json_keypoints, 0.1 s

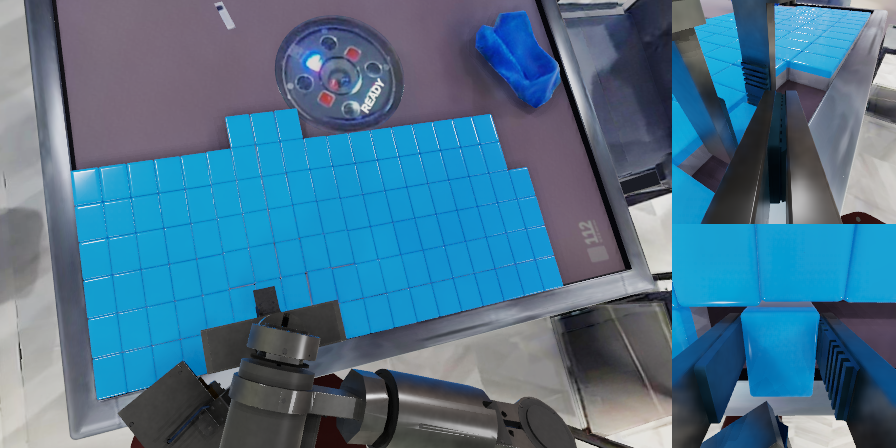R 364 -61 28, 0 0 -100, 4 -100 0, 36. L 327 -52 55, 48 -82 -31, -86 -51 0, 0. Camera 386 -45 653, 18 -21 -96, -18 -97 18
{"right": {"points": [364.7, -61.7, 148.4, 363.1, -33.3, 28.5, 365.4, -89.2, 28.3]}, "left": {"points": [269.4, 46.2, 91.8, 318.9, -57.1, 54.5, 336.1, -46.9, 54.5]}}

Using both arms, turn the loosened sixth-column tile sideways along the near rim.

{"right": {"points": [363.9, -62.1, 160.8, 363.1, -51.6, 40.8, 363.9, -71.6, 40.8]}, "left": {"points": [271.1, 46.1, 100.8, 320.0, -57.3, 63.1, 337.2, -47.2, 63.0]}}
